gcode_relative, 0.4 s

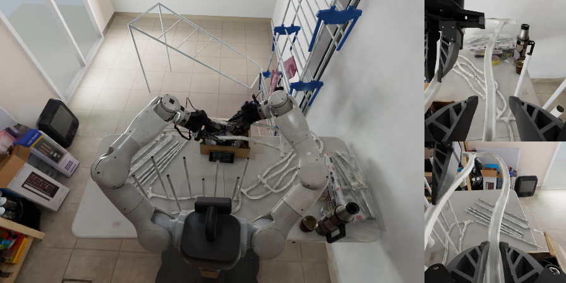R 492 -65 531, 3 81 -58, 100 -4 0, 14. L 405 7 555, -4 -81 -59, -100 5 0, 36. Camera -193 -2 1379, 56 2 -83, 6 -100 1

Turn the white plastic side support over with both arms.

T1 G91 G1 X0.0 Y0.0 Z0.0 A0.0 B0.0 C0.0 S0.0
T2 G91 G1 X2.4 Y3.2 Z-7.3 A0.0 B0.0 C0.0 S35.6
